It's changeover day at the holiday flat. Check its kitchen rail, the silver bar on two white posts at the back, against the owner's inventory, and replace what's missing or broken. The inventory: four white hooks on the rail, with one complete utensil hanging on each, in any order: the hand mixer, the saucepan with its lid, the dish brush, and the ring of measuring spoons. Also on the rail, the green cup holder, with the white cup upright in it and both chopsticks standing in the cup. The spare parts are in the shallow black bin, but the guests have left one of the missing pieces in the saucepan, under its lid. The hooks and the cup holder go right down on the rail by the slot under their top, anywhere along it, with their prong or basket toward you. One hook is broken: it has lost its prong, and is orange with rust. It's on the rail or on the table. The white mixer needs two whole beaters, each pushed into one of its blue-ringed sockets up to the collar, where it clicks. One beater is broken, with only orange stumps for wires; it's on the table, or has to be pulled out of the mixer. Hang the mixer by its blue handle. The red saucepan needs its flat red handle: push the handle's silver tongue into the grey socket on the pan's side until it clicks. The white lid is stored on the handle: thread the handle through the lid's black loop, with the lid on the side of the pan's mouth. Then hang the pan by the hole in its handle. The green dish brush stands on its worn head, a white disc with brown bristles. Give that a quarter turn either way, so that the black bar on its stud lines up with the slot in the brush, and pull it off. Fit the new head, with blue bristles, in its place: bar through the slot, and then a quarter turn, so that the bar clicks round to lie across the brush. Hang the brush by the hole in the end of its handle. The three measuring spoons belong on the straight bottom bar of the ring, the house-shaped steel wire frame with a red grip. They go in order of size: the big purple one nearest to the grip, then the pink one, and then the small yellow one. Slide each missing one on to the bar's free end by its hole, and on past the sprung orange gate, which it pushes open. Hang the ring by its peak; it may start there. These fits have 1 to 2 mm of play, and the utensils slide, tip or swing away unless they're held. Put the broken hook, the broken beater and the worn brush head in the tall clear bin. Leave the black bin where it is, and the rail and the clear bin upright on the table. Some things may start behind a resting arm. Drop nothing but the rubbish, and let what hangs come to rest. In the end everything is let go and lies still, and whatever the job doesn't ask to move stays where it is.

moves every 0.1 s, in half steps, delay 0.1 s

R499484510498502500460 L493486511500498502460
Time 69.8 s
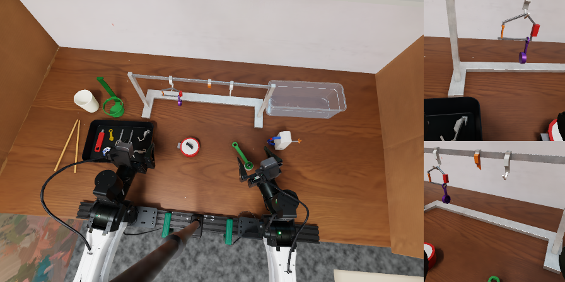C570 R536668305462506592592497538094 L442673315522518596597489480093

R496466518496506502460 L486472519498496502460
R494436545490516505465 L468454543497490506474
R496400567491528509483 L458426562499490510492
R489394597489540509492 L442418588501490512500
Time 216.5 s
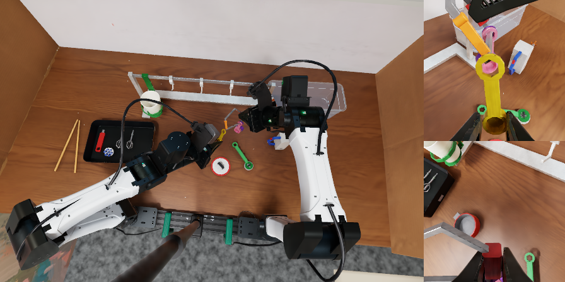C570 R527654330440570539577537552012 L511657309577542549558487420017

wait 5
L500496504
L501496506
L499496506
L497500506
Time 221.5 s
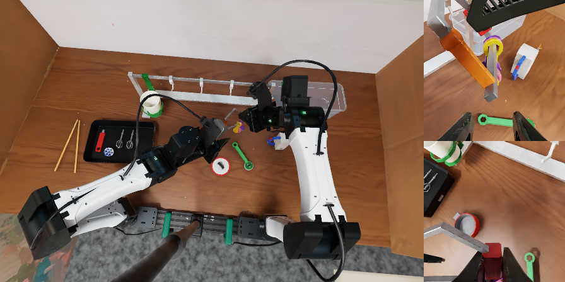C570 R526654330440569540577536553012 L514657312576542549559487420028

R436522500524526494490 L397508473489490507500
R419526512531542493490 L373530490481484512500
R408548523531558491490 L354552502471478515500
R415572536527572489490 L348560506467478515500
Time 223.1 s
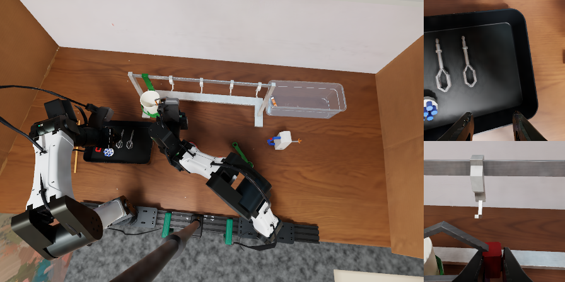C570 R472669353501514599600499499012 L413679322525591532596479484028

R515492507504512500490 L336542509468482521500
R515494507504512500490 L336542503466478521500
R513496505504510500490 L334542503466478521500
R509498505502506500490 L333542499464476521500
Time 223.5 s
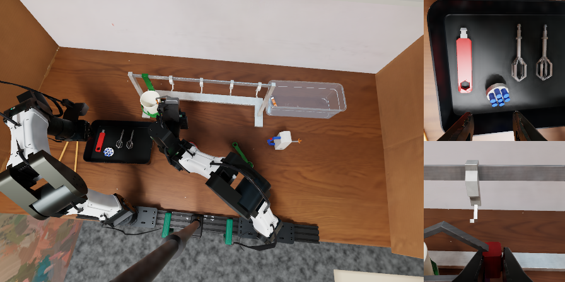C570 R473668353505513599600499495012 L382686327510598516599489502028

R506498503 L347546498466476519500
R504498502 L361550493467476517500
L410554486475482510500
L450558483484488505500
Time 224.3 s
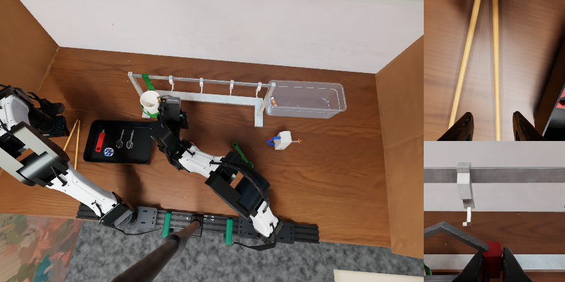C570 R474668354507512599600499493012 L360695330498600503599502512028

L506522479493496493500
L506522479493496493500
L506520479495496494500
L504516484495496494500
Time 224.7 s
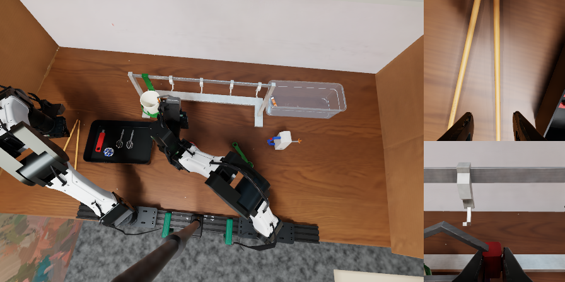C570 R474668354507512599600499493012 L360697328499600501599501514028

L503508492
hold
hold
hold
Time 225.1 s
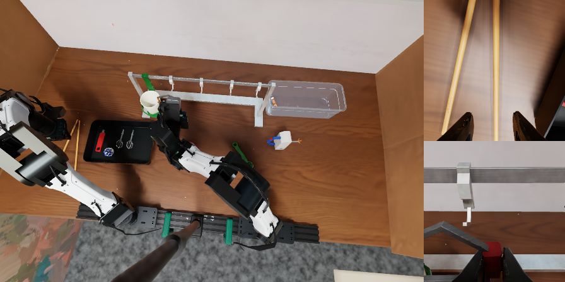C570 R474668354507512599600499493012 L360698327500600500599500515028

R499504514 L507522509
R501508530 L510546519500502500500
R502512544 L512570517
R499518550 L513580511
R494520543 L515568507
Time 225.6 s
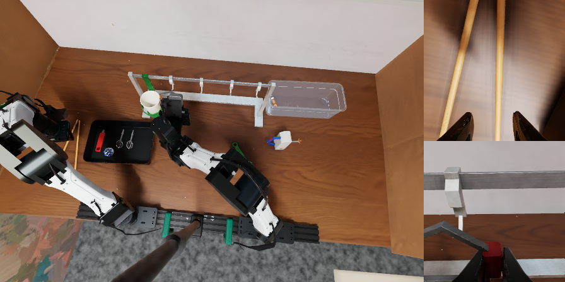C570 R476669360508512599600500492012 L360709328500600500599500516028

R491520533 L513554507
R490520525 L511540507
R490520521 L509534509
R490522521 L509522507
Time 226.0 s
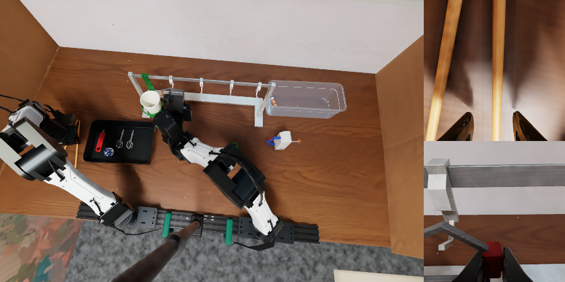C570 R476672363508512599600500492012 L360715328500600500599500516028

R492522521 L509512507
R492522521 L505506506
R494520519 L502506500500502500500
R493514515 L502506502
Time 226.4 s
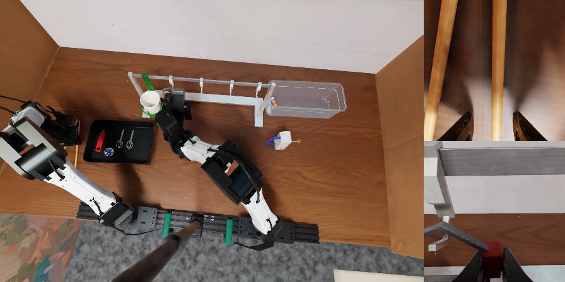C570 R476674366508512599600500492012 L360716328500600500599500516028

R493510511 L502506502
R491506507 L504504504
R490506505 L504506504
R492506505 L504506504
R492506505 L504506504
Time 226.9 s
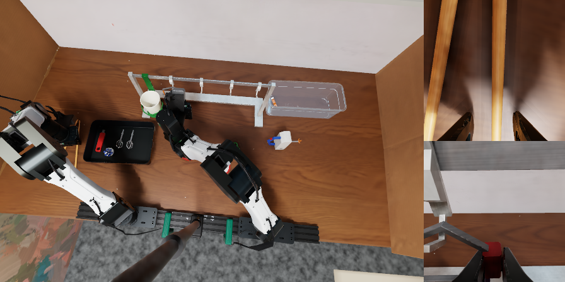C570 R476675367507512599600500493012 L360716328500600500599500516028

R494506505 L504504504
R496504502 L504506504
L504506504
L504506504
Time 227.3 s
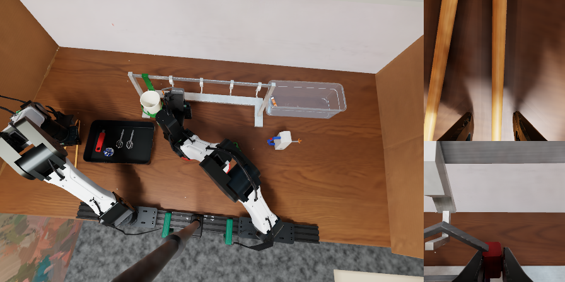C570 R475676367507513599600499493012 L360716328500600500599500516028

L504506504
L502504502
L502506502
L502504502
L502504502
L502506502
L502504502
L502504502
L502506502
L502504502
L502504502
R500500500500500502514 L502504502500500500473
R500500500500500502512 L502506502500500500473
R500500500500500502509 L500506500500502500493
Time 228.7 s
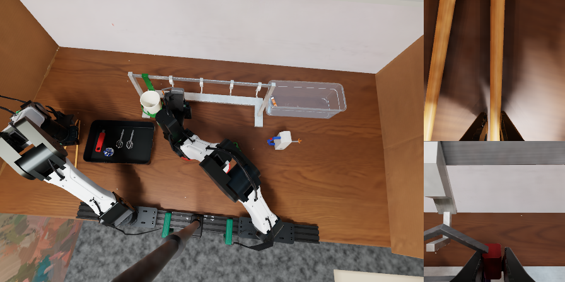C570 R475675367507512599600500493023 L360716328501600501599499516006

L500504498498502500495
L500504498498500500495
L500504500498500500495
L500504500
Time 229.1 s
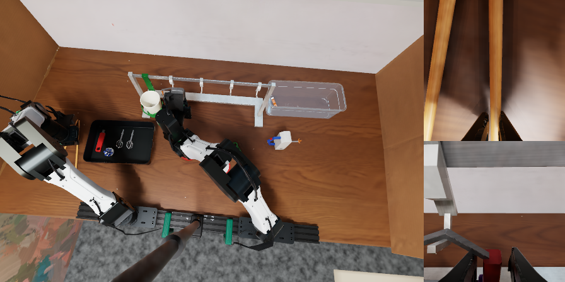C570 R475675367507512599600500493023 L360716328501600501599499516006

L500504498
R498498476 L500504500
R498494454498498498500 L500504500
R500494432 L500504500
R500482414 L500504500
R529472405500500504500 L500504500
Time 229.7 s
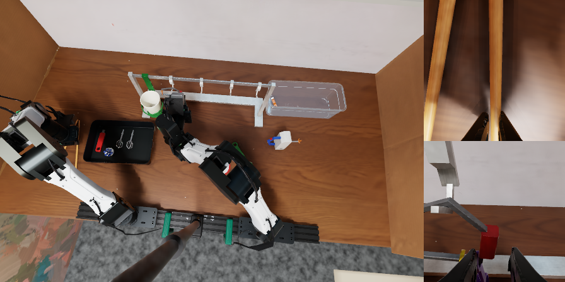C570 R474679360504515599600497496023 L360716328501600501599499516006

R563476404499502506500 L500504500
R616492413492504505500 L500504500
R650504424490506503500 L500504500
R656512427488502505500 L500504500
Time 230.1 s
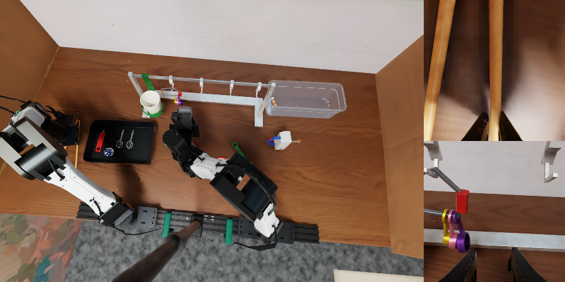C570 R488679346504520598600496497023 L360716328501600501599499516006

R653516434486498505500 L500504500
R640520431486494505500 L500504500
R632522428484490505500 L500504500
R630526428484488503500 L500504500
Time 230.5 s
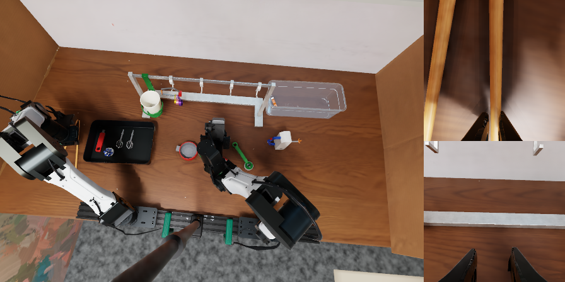C570 R516682335506527596600498495023 L360716328501600501599499516006

R630528428482488502500 L500504500
R628530426482486500500 L500504500
R626532424482482500500 L500504500
R610532428484478499500 L500504500
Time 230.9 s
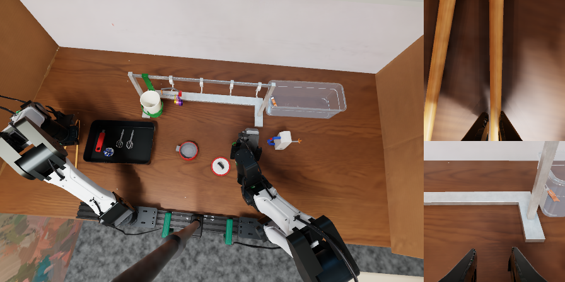C570 R543685324508537593600500491023 L360716328501600501599499516006

R590532431486474497500 L500504500
R567532438488470497500 L500504500
R555532443488468497500 L500504500
R547534445488466497500 L500504500
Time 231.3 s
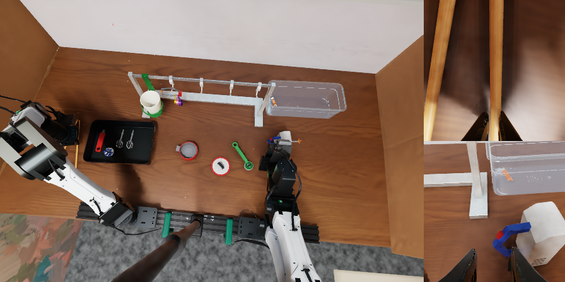C570 R565687314509544589599501489023 L360716328501600501599499516006

R546530450490466497500 L500504500
R537528466494464497500 L500504500
R533522487498464496500 L500504500
R509512513503468494500 L500504500
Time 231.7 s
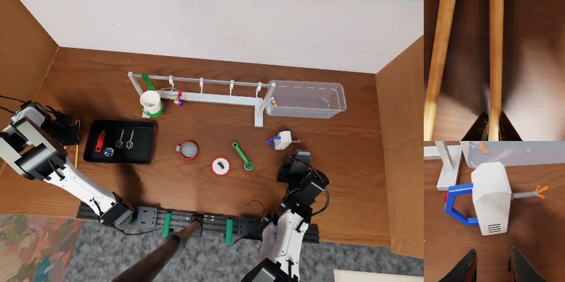C570 R578695306503553585600504494023 L360716328501600501599499516006

R491502529509474491500 L500504500
R482496522507482493500 L500504500
R485498509504488498500 L500504500
R486496505502490498500 L500504500
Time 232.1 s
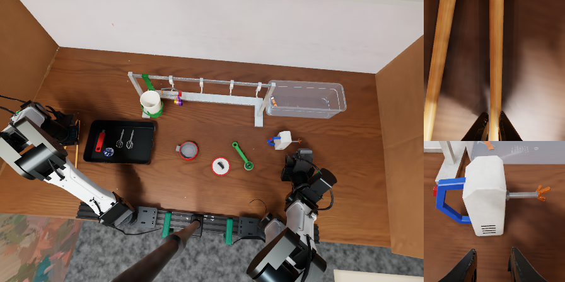C570 R579697309498551586600503501023 L360716328501600501599499516006

R488494505504492498500 L500504500
R490492505504492496500 L500504500
R490492505504492496500 L500504498
R490494503502494498500 L500504500
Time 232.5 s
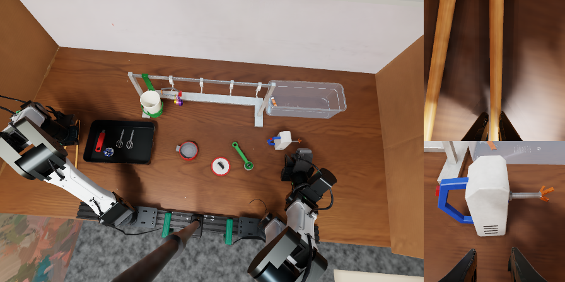C570 R578697309497551586600502503023 L360716328501600501599499516006

R494494503 L500504500
R498494502 L500504500
L500504500
L500504500
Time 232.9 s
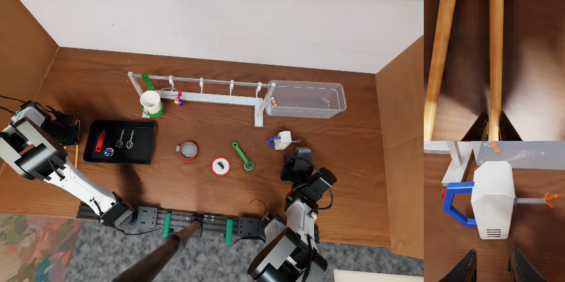C570 R578696310496550586600501504023 L360716328501600501599499516006

L500504500
L500504500
L500504500
R501500512502500498534 L491462509505502506495
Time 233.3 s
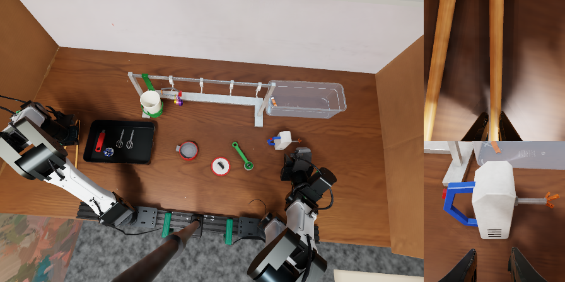C570 R578696310495550586600501505023 L360716328501600501599499516006

R504500524502500498534 L484418518509502509495
R509500535502500498516 L508392519511504511495
R516502539502504498500 L527368530519506514495
R516510539500508498500 L555342551538510525495
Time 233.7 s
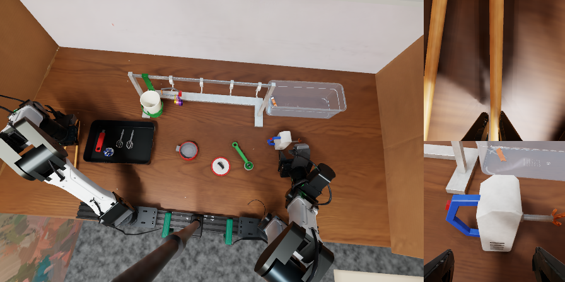C570 R577694315493547588600498510056 L362709328500600500599500515006

R513522537498510502500 L580336561551512529495
R512536541494510505500 L604344563565512524495
R510542545494512505500 L618354559572512517495
R512538539494512505500 L625366553575512507495
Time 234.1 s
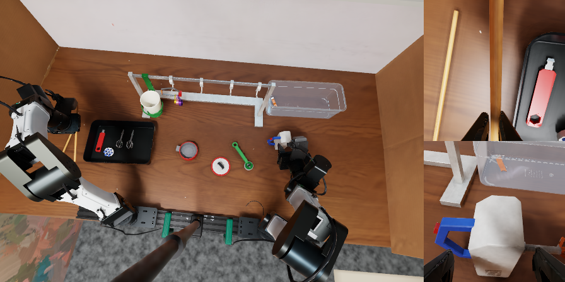C570 R577697323492546589599496511056 L376687338484594530599514508006

R513536529492512505500 L629374552577512503495
R510532519492512505500 L631380550578514499495
R508526519496510504500 L633384546578514497495
R509518511498510502500 L634386538576514493495
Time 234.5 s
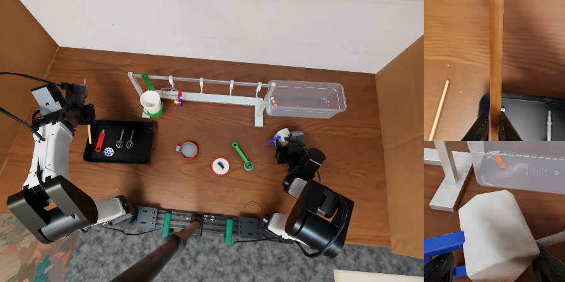C570 R577701328493547588600497509056 L395668348482570569598519506006

R511514505496508502500 L634388532573516489495
R510508501498508502500 L636388517573516485495
R510506501498508502500 L635390508571516483495
R510508499498508502500 L636392489566516476495
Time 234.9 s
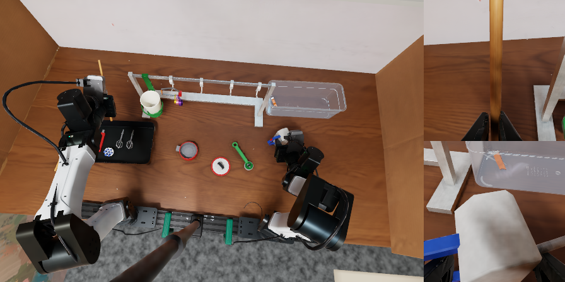C570 R577702329493547588600498509056 L420650355495533594599514500006

R510508499498508502500 L631396478562518470495
R508506499498506502500 L607430482552516471495
R506504497 L586462494544512474495
R499514488494502503500 L545508508522506482495
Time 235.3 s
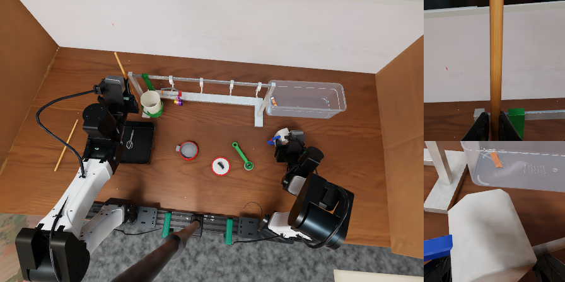C570 R578702329495548588600499506056 L441635354510495599599503490006

R490524477492502503500 L518542516505500489495
R490524477492502503500 L501528510
R490524477492500505500 L502504502
R490520481494500503500 L504486496
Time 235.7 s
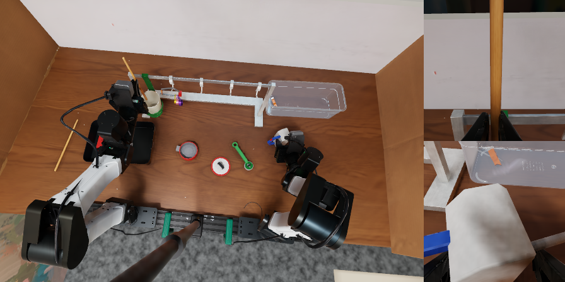C570 R578703328496549587600499505056 L442643357509495599600500491006

R490518483494500503500 L506482495
R490518483494500503500 L506484495
R490518481494500503500 L504484496
R491514485 L502484496
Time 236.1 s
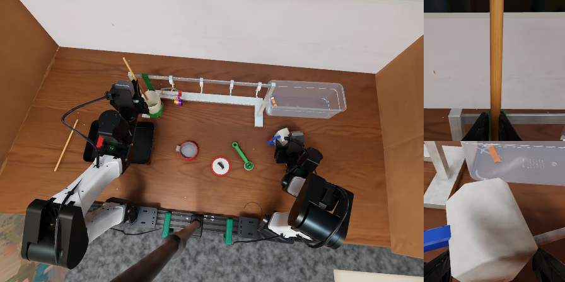C570 R578704327496550587600499505056 L443643357509495599600499491006

R495508492 L500484496
L500488498
L500492500
L500496502
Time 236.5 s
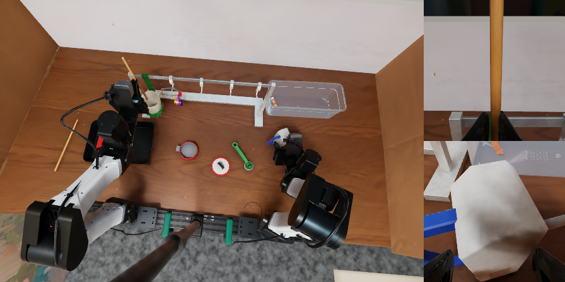C570 R577705326495551586600500505056 L443641356509493599600498491006

L500496502
L500496502
L500496502
L500496502
L500496502
L500496502
L500496500
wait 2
R500500500500500500460 L493518509492498501495
R500500500500500500460 L487538515486498499495
R498500500500498502460 L488546527482498498495
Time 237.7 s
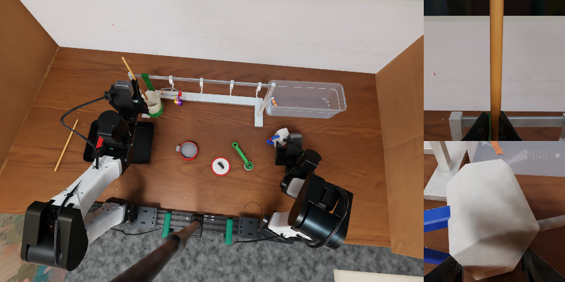C570 R577705326496551586600500505042 L443642356509495599600498491006

R498500500500498502460 L489550535480498498495
R498500500500498502460 L489552535480500498495
L489554531480500498495
L491566529478500496495
